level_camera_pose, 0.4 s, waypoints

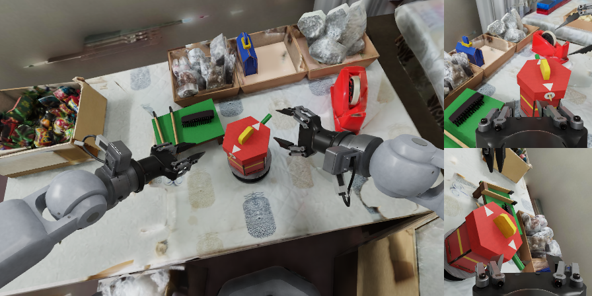R 52 602 344, -62 48 62, 11 -73 68, 70. L -150 613 295, 58 59 55, 69 -1 -72, 35. Camera 851, -13 89 43, 99 14 0
R513651336438548562511427568070 L463653324558559555569499428035

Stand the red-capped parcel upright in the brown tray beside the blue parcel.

R507650332441556558540458581070 L455652324559558557570500429036
